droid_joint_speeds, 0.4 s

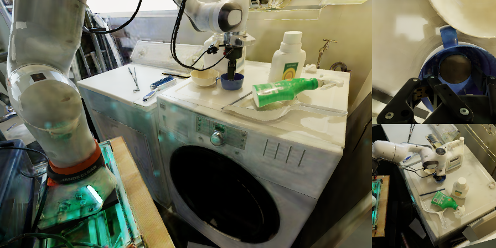R joints 14 28 -3 -96 1 125 55, 661 130 108, -1 0 -100, 71 70 0, 55. Camera 100 -475 441, 37 73 -57, 87 -49 -7

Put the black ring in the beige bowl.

[0.00, 0.01, 0.00, -0.01, 0.00, 0.02, 0.00, 0.36]
